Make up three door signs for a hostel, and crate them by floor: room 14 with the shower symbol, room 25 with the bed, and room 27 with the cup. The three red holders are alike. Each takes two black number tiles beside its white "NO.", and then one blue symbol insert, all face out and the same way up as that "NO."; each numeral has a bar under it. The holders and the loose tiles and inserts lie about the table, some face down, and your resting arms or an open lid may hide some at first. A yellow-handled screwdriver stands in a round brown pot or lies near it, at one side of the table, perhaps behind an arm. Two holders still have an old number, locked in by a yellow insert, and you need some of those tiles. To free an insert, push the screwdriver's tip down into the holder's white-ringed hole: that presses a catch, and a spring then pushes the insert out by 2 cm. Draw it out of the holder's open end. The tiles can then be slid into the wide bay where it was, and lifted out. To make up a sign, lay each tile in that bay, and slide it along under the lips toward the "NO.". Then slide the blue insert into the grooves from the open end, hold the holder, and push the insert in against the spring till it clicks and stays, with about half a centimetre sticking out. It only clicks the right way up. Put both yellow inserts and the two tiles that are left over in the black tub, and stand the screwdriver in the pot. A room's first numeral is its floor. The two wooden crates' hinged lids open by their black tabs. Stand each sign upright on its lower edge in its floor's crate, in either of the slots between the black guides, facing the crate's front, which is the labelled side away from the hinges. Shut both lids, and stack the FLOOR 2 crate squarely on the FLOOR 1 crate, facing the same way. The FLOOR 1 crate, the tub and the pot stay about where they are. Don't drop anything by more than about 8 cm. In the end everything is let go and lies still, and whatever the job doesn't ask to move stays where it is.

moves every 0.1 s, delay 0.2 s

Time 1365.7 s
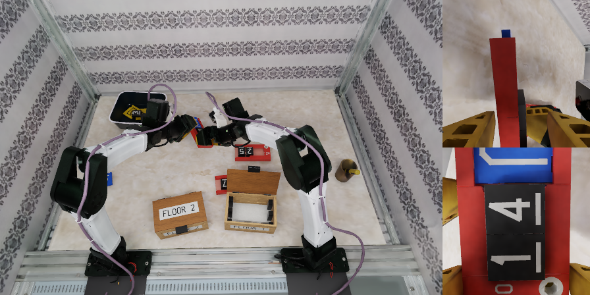C556 R478701387423562512561567543070 L469690397555562556566427516036

R498494502503499502490 L492501492496500502500
R498494502503499502490 L486498485495501502500
R506489502503500502490 L479489480496500502500
R513485502503500502490 L476484477497500502500
R518483502503501501490 L474488478498500503500
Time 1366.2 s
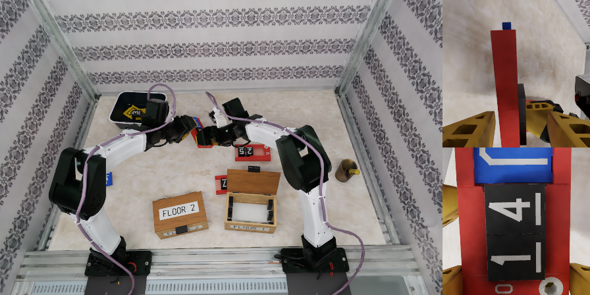C556 R478701387423562511560567543070 L468687394556562555566427516036

R510487501503501500490 L477500482497499503508
R502490500503501500490 L481511486496499504508
R495492498 L484516490496499504500
R493493499503501500490 L486516492497499504500
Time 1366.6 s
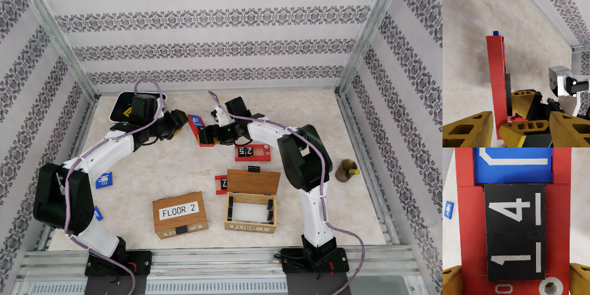C556 R480701388422562512560567543070 L463677391556559558565425514044

R494493499503501500490 L490516495497499503500
R496493501503501500490 L494518497497500503500
R498493504503502500490 L497520499497500503500
R500493505503503500490 L499521500497500503500
